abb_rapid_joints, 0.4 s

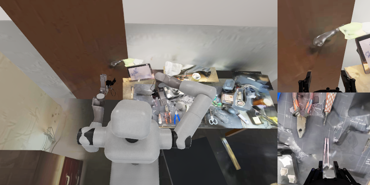R joints 102 36 -123 -91 -17 -49 54, 404 -169 82, -3 -1 -100, -23 97 0, 24. L joints 1 10 2 -101 -7 28 -5, 567 236 108, 94 -14 -31, -15 -99 0, 70. Camera -164 -32 1217, 48 1 -88, 3 -100 0
T_ROB_R: MoveAbsJ [101.6,35.6,-122.6,-91.5,-17.3,-49.1,54.3], vmax, fine, tool0;
T_ROB_R: g_MoveTo 24.4;
T_ROB_L: MoveAbsJ [0.7,9.8,2.3,-101.3,-7.2,27.9,-5.3], vmax, fine, tool0;
T_ROB_L: g_MoveTo 70.2;

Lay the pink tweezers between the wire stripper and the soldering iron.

T_ROB_R: MoveAbsJ [95.5,34.5,-122.6,-88.6,-24.1,-47.0,49.9], vmax, fine, tool0;
T_ROB_R: g_MoveTo 24.2;
